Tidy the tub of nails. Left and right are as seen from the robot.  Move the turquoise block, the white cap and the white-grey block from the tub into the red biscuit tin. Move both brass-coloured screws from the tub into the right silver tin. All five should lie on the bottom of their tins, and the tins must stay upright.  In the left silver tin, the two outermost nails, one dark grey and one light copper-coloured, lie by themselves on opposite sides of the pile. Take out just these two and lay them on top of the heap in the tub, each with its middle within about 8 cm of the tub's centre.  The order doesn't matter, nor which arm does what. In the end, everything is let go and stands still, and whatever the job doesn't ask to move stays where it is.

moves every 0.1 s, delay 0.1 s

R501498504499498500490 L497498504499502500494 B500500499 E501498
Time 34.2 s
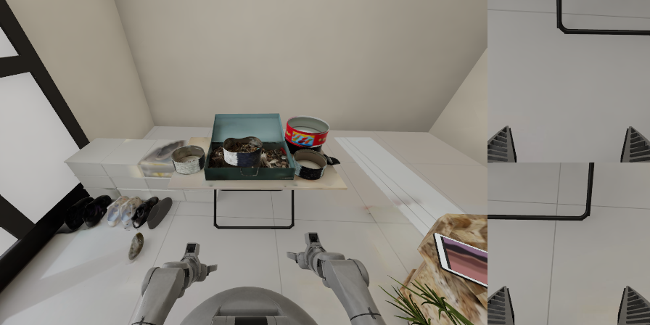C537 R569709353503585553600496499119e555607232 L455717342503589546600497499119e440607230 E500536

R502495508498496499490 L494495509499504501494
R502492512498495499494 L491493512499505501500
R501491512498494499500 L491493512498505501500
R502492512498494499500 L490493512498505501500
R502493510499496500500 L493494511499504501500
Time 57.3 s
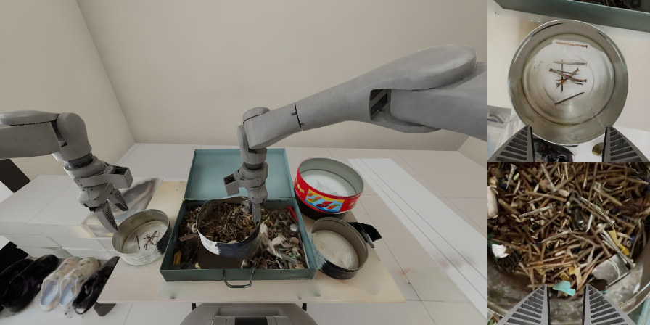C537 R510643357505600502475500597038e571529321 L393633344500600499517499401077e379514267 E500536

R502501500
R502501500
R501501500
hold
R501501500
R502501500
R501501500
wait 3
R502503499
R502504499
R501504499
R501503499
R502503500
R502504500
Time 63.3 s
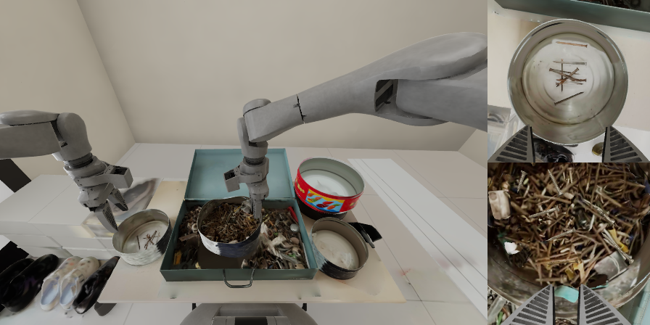C537 R510631356506600501475501597026e571524321 L393633344500600499517499401077e379514267 E500536

R499486502
R499497500
R499499498
R499499498
R498499499
R498499499
R498499499
R498499499
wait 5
R512497516502502501500e508498499
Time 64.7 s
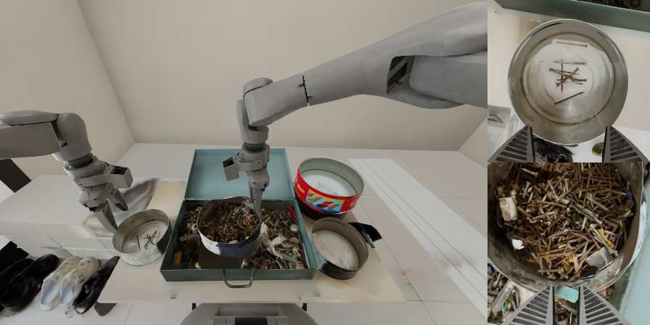C537 R510627356506600501476500597026e573518320 L393633344500600499517499401077e379514267 E500536

R549491555505509502500e530494494
R605482595509516501500e555490485
R580484569507512501500e540493488
R604479562508513501500e547493480
R647476560509516499500e559495470
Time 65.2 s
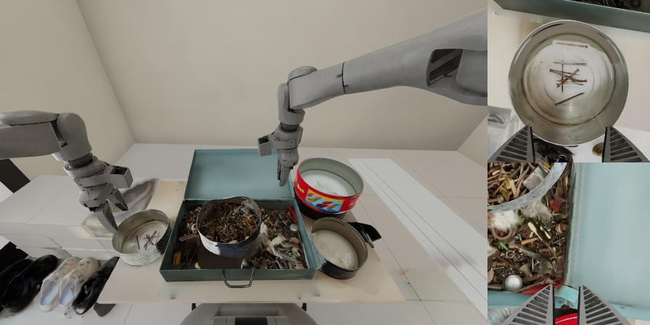C537 R544622386505599510492490599026e590515314 L393633344500600499517499401077e379514267 E500536

R614481542507513499500e543497476
R594485519504510500500e533499478
R579491508502507499500e526500481
R554494505502505499500e517501487
R512498501
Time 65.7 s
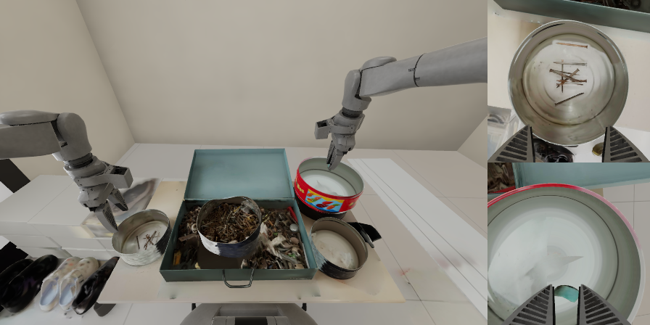C537 R592615398509598517510482598026e606514305 L394633344500600499517499401077e379514268 E500536

R503501500
R502501500
R503501500
R503501500
R503501500
R503501500
R503501499
R502502499
hold
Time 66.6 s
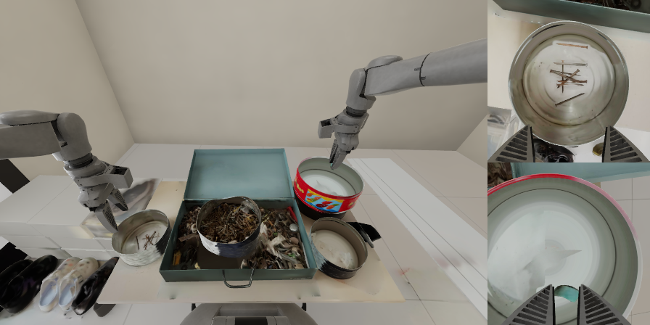C537 R592614399509598517510482598026e606516305 L393633344500600499517499401077e379514267 E500536

hold
R501519502e498510503
R501560503e495531508
R499595500e492549511
R497588492e492545508
R496548491e496525503
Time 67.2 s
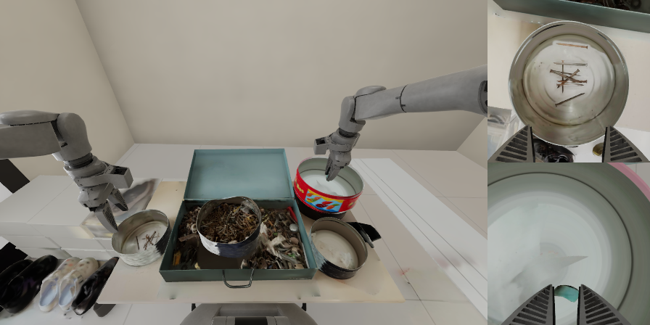C537 R594641399510598517510482598026e605525307 L393633344500600499517499401077e379514267 E500536

R496514497
R497502501
R498501501
R498501501
R498501501
R498501501
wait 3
R500500500500500500514
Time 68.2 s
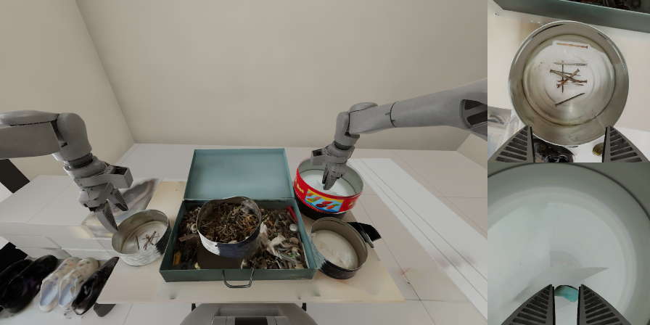C537 R593645398509598517510482598026e604530308 L393633344500600499517499401077e379514267 E500536

R500500500500500500514
R500500500500500500510
hold
hold
hold
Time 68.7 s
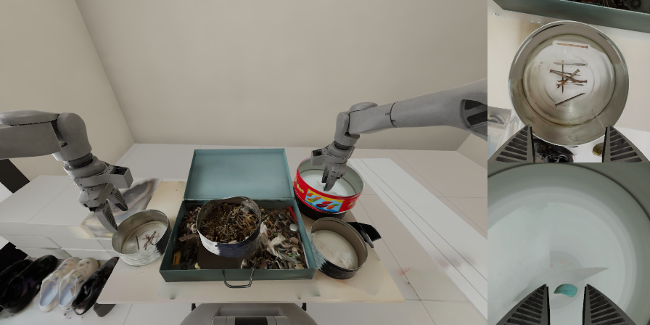C537 R593645398509598517510482598038e605527307 L393633344500600499517499401077e379514267 E500536

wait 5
R500483502e502491499
R500446503e505471496
R501416502e508454492
R504424501e507459490
R503459502e504478494
R504487500
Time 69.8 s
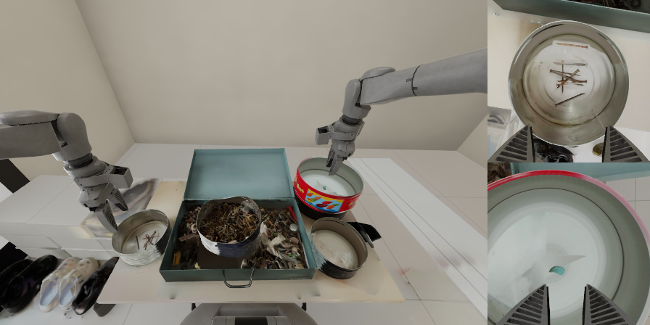C537 R592618399508598517509482598038e606517305 L393633344500600499517499401077e379514267 E500536

R504499498
R503500498
R503500498
R503500497
R503500497
R503500498
R504500498
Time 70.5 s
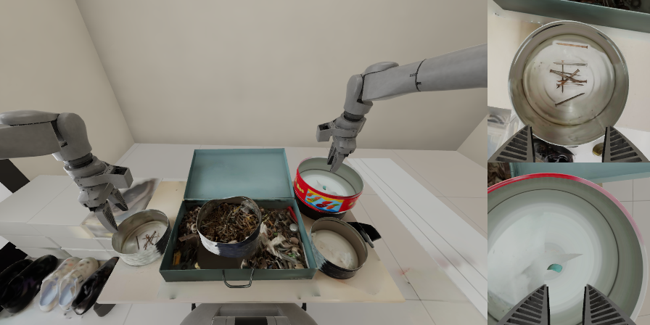C537 R592618399509598517509482598038e604515307 L393633344500600499517499401077e379514267 E500536

R503500498
R503501498
R504501498
R504500498
R503500498
R488500499499497500500e496499503
R445500500498485501500e483496512
R387502494496469501500e465494523
R339506474493456502500e447493530
R393508475495470501500e463496520
R387512453493466500500e457498518
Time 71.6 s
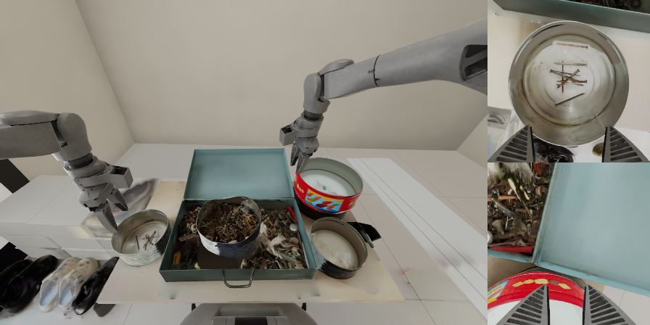C537 R548618395500599515469486594038e592513313 L393633343500600499517499401077e379514267 E500536

R357516419490455501500e440500519
R393513432492466500500e454500514
R414516419492467499500e455502509
R410516397490461500500e448503506
R437512421492472500500e462503504
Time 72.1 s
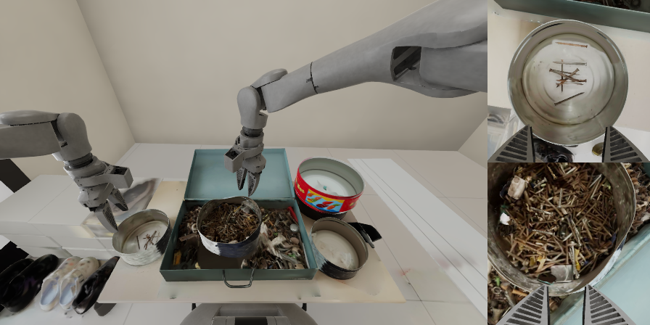C537 R489624356493600497416496554038e570513319 L394633344500600499517499401077e379514267 E500536

R462511436494479498500e470504501
R473507449495484499500e476503500
R483505465497489499500e485502500
R498502491
R501501498
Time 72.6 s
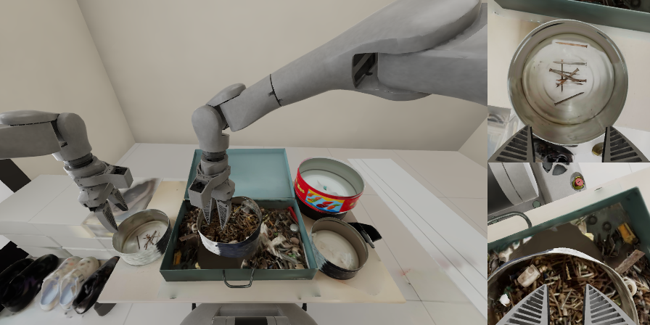C537 R477627336495599489406499535038e558514320 L393633344500600499517499401077e379514267 E500536

R502501500
R502501500
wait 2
R501500500500500500487
R501500500500500500487
R501500501500500500493
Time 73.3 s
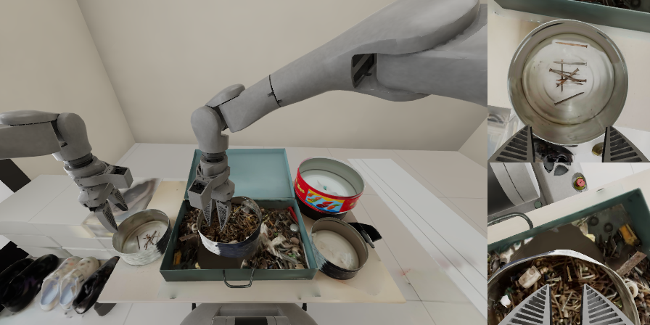C537 R478627336496599489406500534023e558514320 L393633344500600499517499401077e379514267 E500536

hold
hold
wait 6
R498518497e495510501
R493550491e488529502
R492560487e485534502
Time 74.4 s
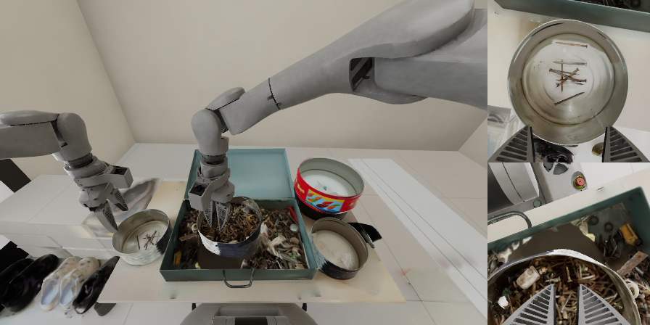C537 R477635336496599490406499534024e557517320 L393633344500600499517499401077e379514267 E500536

R495536488e491521501
R498511495
hold
hold
hold
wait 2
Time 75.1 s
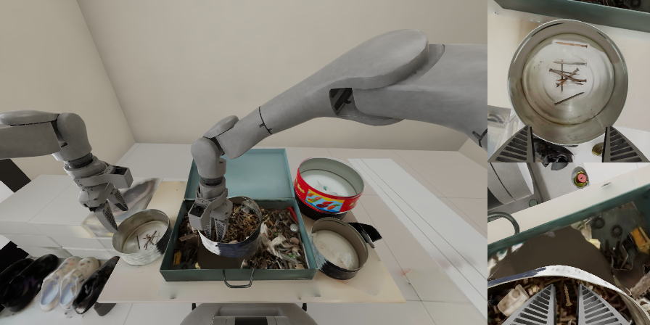C537 R476644333496599489406500534024e554524321 L393633344500600499517499401077e379514267 E500536

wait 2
R501502500
R501503500
R501504499
R500503499
R500502499
R500503500
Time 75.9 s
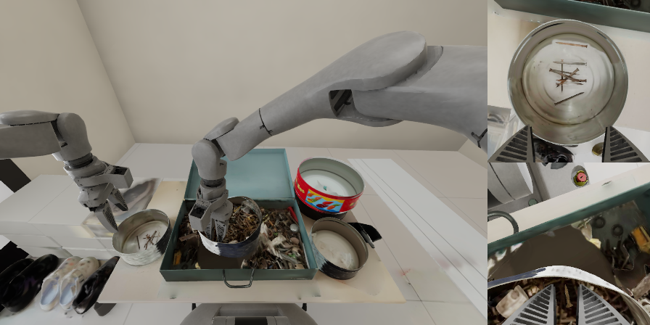C537 R476645332496599489406500534024e554524321 L393633344500600499517499401077e379514267 E500536

R500503500
R500503500
R500503500
R500502501
R500502501
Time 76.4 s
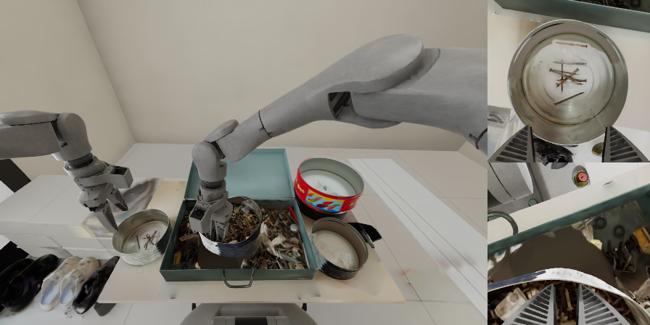C537 R476646332496599489406500534024e554525321 L393633344500600499517499401077e379514267 E500536

R500503501
R500503500
R500502500
R500502500
R500502501
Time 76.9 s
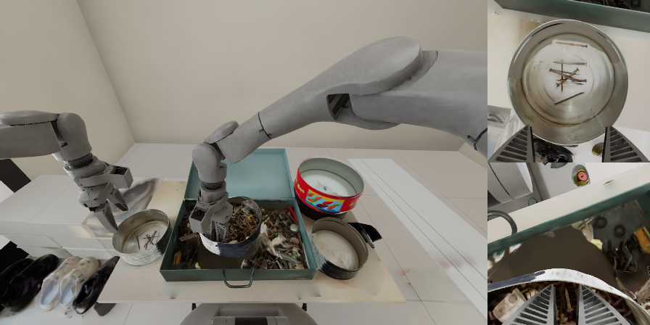C537 R476647332496599489406500534024e554526321 L393633344500600499517499401077e379514267 E500536

R500502501500500500495
R500502501500500500495
R500501501500500500495
R500499500500500500492
R500499500500500500492
R500499500500500500494
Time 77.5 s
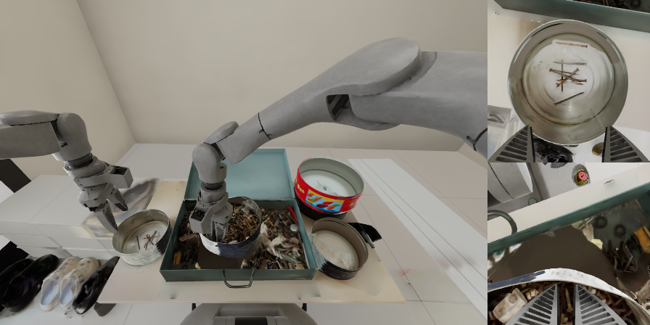C537 R476647332496599489406500534011e554526321 L393633344500600499517499401077e379514267 E500536

R500500500500500500495
R500500501500500500495
R500500501500501500495
R500500501500501500495
R500499501500500500495
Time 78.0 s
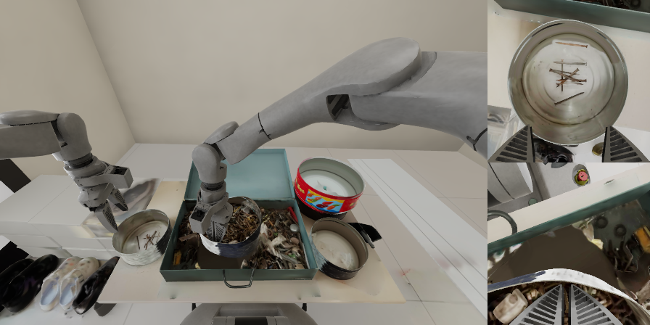C537 R476647332496599489406500535006e555524321 L393633344500600499517499401077e379514268 E500536

R499499500500500500506
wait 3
R500476503e504486500
R501431507e510461498
R501417507e513453496
R501451507e508471497
R501485503
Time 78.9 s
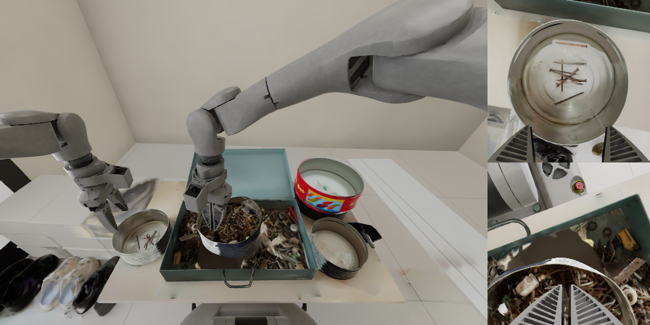C537 R476626334496599489406500535006e557515320 L393633344500600499517499401077e379514267 E500536

R501498499
R501499498
R500499498
R500499498
R500499498
R500499498
R501499498
R501499499
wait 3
R505500506e504500500
R519501522503499501500e515499500
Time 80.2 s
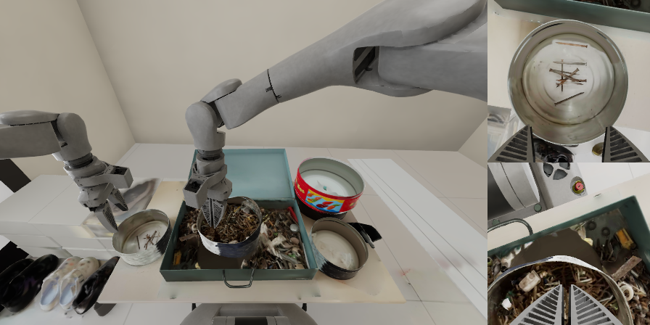C537 R477624334496599489406500534006e561512320 L393633344500600499517499401077e379514267 E500536

R541503542506499501500e531497500
R562504556508498500500e545495497
R581505560508497500500e556495493
R597507552507497500500e565496486
R610510537505497499500e570499478
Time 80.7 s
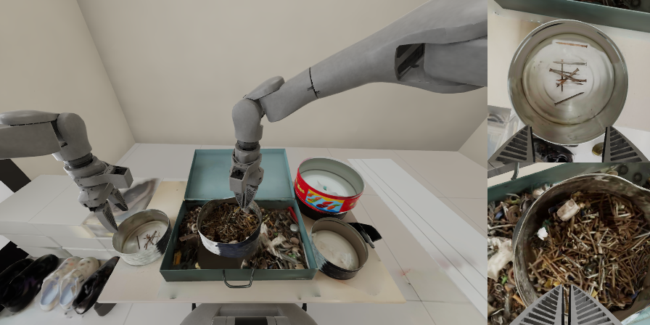C537 R511628359498600501404497529006e580511316 L393633344500600499517499401077e379514267 E500536

R616514516502496499500e571503471
R615519493499496499500e568506464
R606522472496496500500e562510459
R592524456493496501500e554513457
R574524447492496502500e544515458
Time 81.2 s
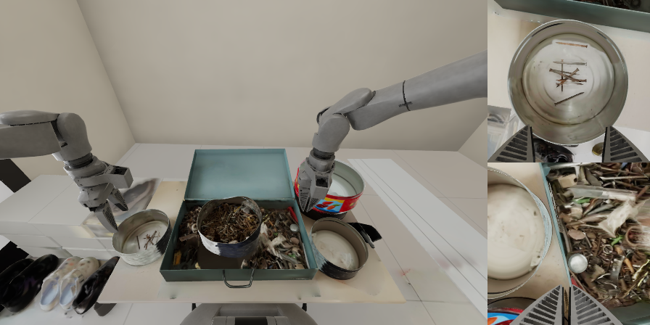C537 R566638354501600498402501521006e610514301 L393633344500600499517499401077e379514267 E500536

R556521446492497503500e534514462
R537516454493498503500e524512470
R520510471496499502500e514507481
R506504488e506503492
R500501498
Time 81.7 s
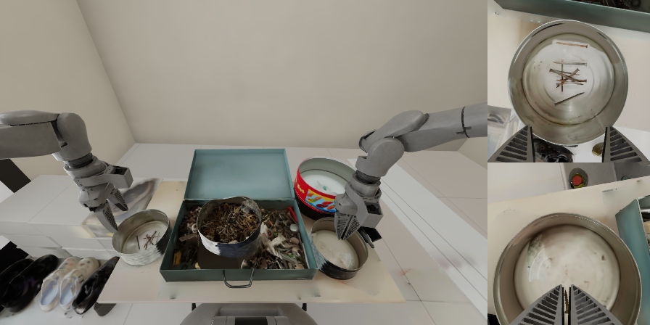C537 R584645336498599488402501517006e622519289 L393633344500600499517499401077e379514267 E500536

hold
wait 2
R501514501e498507504
R502545502e493521513
R501571500e489534519
R499565494e489533516
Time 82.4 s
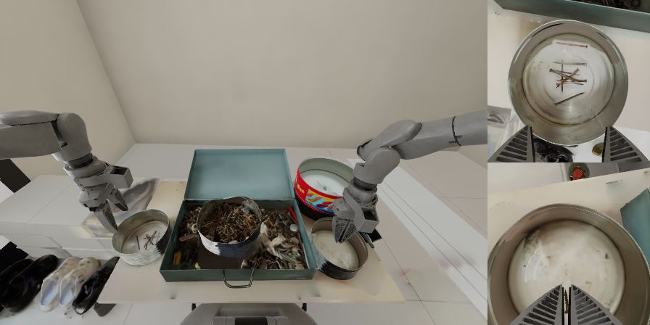C537 R584659338498599490401500517006e621523291 L393633344500600499517499401077e379514267 E500536

R499535491e494518507
R500512496
R500503501
R501501502
R500501502
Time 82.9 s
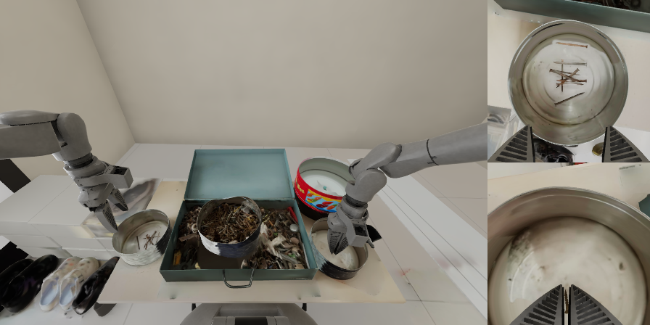C537 R584668335498599488401500517006e619530294 L393633344500600499517499401077e379514267 E500536

R500501502
R500501502
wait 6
R500500500500500500540
R500500500500500500540
R500500500500500500530
R500500500500500500509
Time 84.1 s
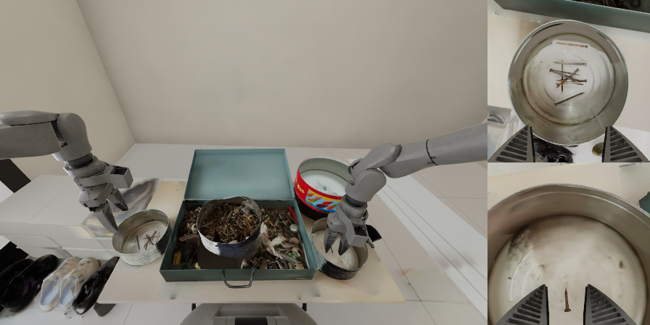C537 R584668336498599488401500517045e619530294 L393633344500600499517499401077e379514267 E500536

hold
hold
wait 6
R501486501e503493496
R502454502e508478488
R500429500e512467481
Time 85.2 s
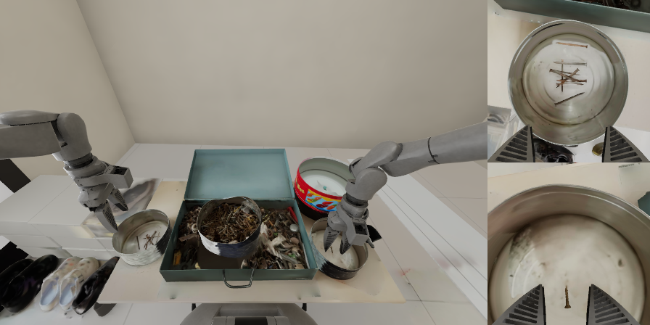C537 R584661336499599488401501517048e620527292 L393633344500600499517499401077e379514267 E500536

R499436501e511471482
R499466502e505485490
R500490500
R501499496
R501500495
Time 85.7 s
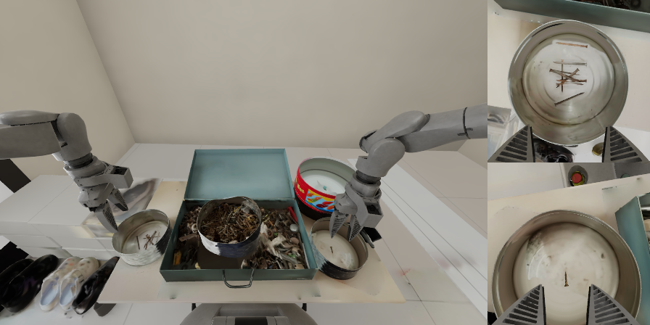C537 R584645337498599489401500517048e622520288 L393633344500600499517499401077e379514267 E500536

R501500496
R501500496
R501500496
R501500496
R501500496
R501500496
R500499498
hold
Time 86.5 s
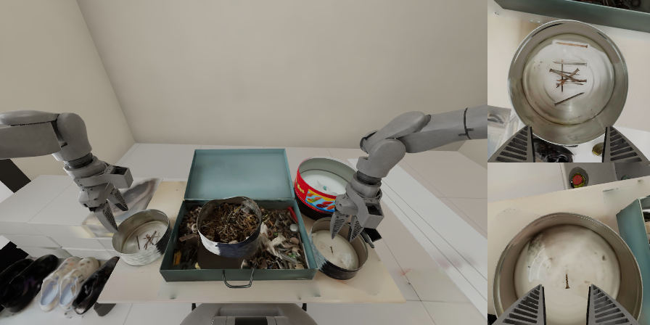C537 R584645336498599489401500517048e622520288 L393633344500600499517499401077e379514267 E500536

hold
hold
R498499502e499499502
R493494510501498499500e493496510
R485488520501495498500e485491520
R473482530502492497500e476488530
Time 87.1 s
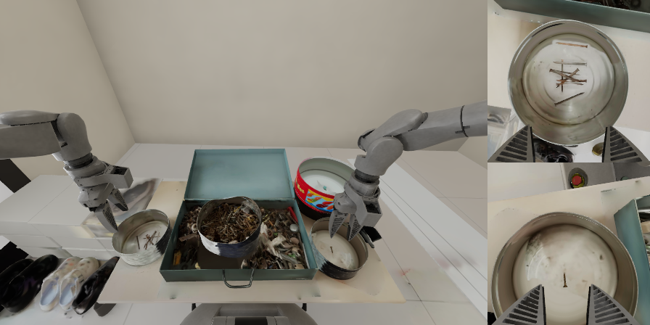C537 R581643339499599489401501515048e618518292 L393633344500600499517499401077e379514267 E500536

R460479533502490496500e467486537
R445478532502488496500e458485540
R431478528502486497500e449486541
R418480519501485498500e442489539
R407483508501484499500e436492535
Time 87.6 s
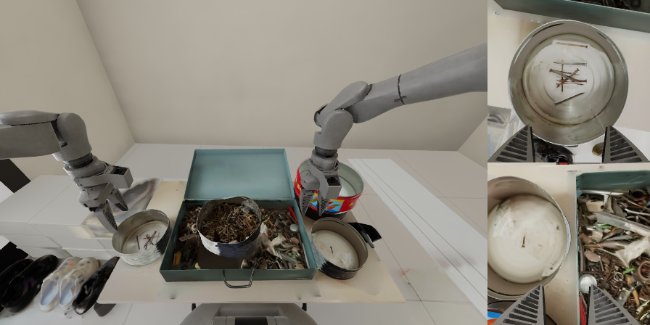C537 R551631354505600493400505495048e598511308 L393633344500600499517499401077e379514267 E500536

R401487494500484500500e433496529
R401490481498484501500e433500522
R406493471497485501500e435503516
R416496463497486501500e441505510
R431498462497488501500e451505505
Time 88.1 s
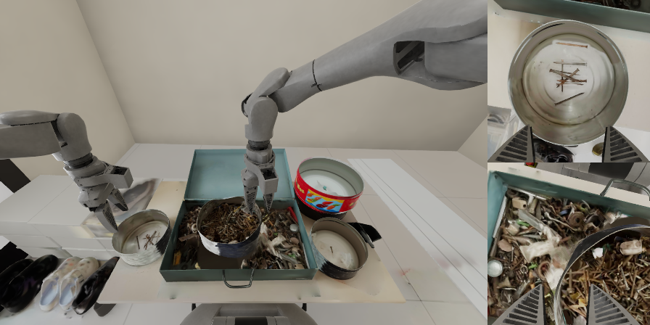C537 R505624344505600492405502470048e570510319 L393633344500600499517499401077e379514267 E500536

R449500468497491501500e463505502
R468501479498495501500e477504500
R486501490e490503500
R495500497
R497500499
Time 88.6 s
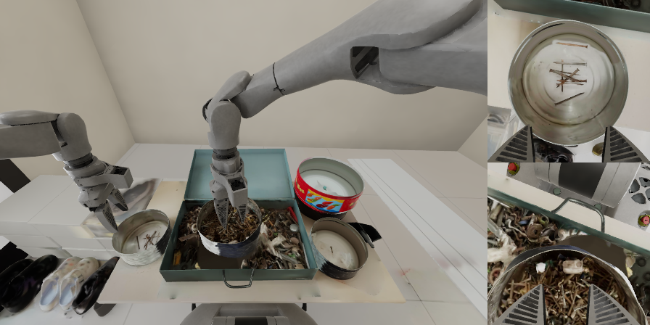C537 R491624336505599489407501462048e558511320 L393633344500600499517499401077e379514267 E500536

R497500499
R497500499
R497500499
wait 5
R500520497e499510502
R499555488e496528504
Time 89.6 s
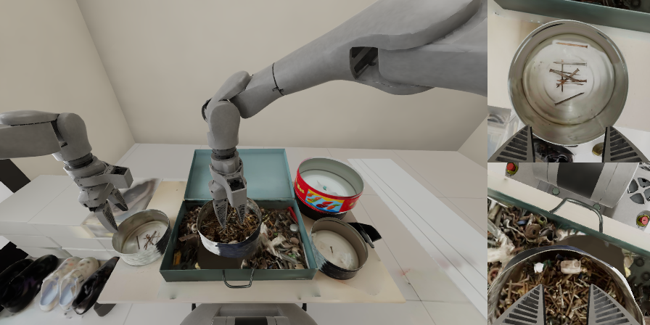C537 R490626335504599490407500463048e557513320 L393633344500600499517499401077e379514267 E500536

R500565482e495533504
R500539485e496520502
R500512494
R501502500
R502502501
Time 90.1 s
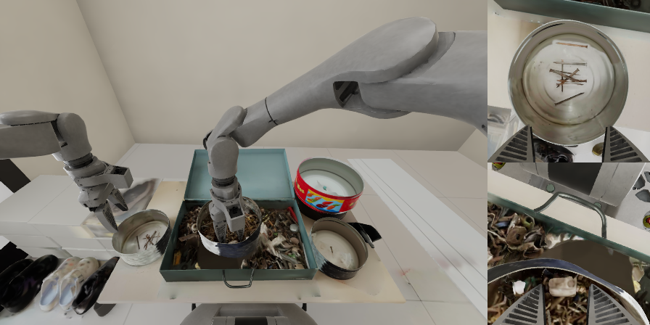C537 R489642331504599489407500463048e556521321 L393633344500600499517499401077e379514267 E500536

R502502501
R502501501
R502501501
R502501501
R501501501
R501501501
R502501501
R502501501
R502501501
R502501501
R503503501
R503503501
R502503501
R501503500
R501504500
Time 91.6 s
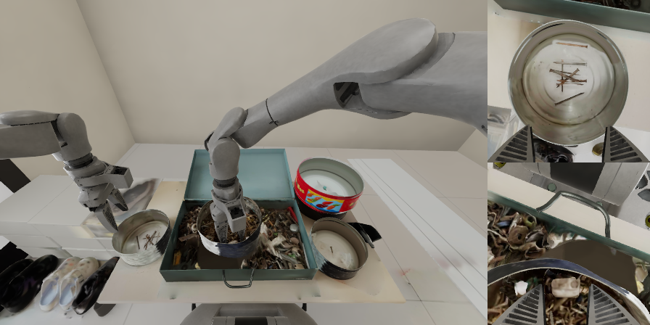C537 R490643331505599489407500462048e556521321 L393633344500600499517499401077e379514267 E500536

R501504500
R501503500
R500503500
R500504500
R501504500
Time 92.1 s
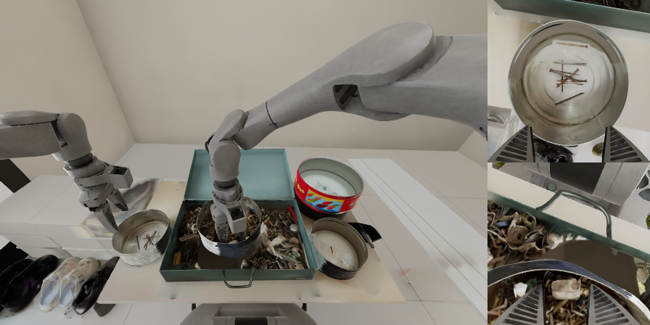C537 R490645331505599489407500462048e556522321 L393633344500600499517499401077e379514267 E500536

R500503500
R500503500
R500503500
R501503500
R500503500
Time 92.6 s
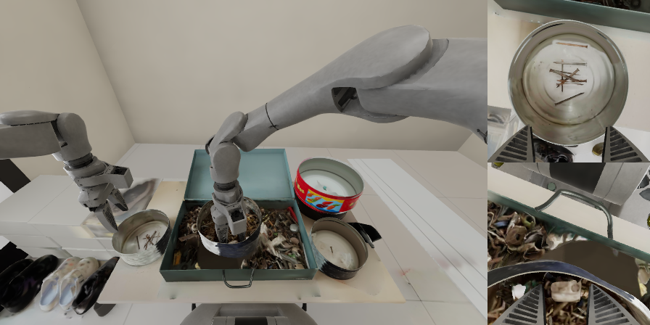C537 R491646331505599489407500462048e556522321 L393633344500600499517499401077e379514267 E500536

R500503500
R500503500
R501503501
R501503501
R500502500500500500495
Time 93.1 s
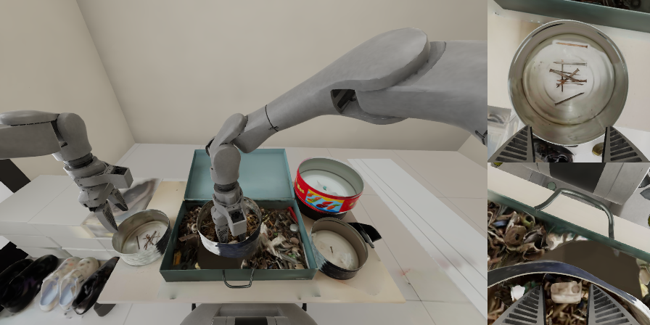C537 R491647331505599489407500462048e556523321 L393633344500600499517499401077e379514267 E500536

R500501500500500500495
R500500500500500500492
R500500500500500500492
R500500500500500500492
R500500500500500500492
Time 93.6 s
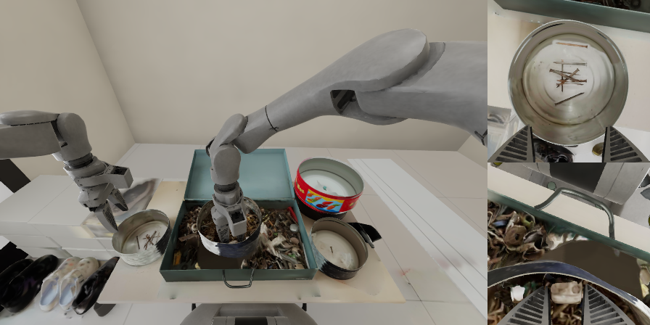C537 R491647331505599489407500462033e556523321 L393633344500600499517499401077e379514267 E500536

R500500500500500500492
R500500500500500500492
R500500500500500500492
R500500500500500500495
R500500500500500500506
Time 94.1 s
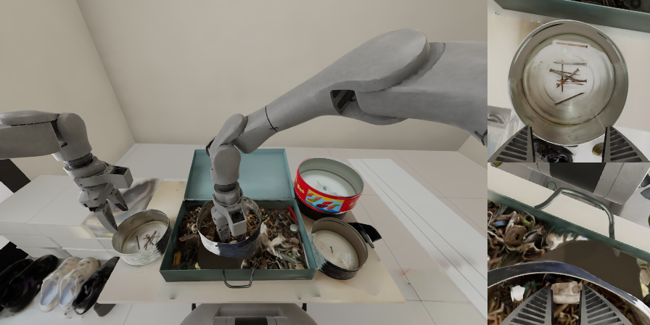C537 R491647331505599489407500462029e556523321 L393633344500600499517499401077e379514267 E500536

hold
hold
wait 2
R499480503e501488499
R497441505e503466497
R495428506e504459495
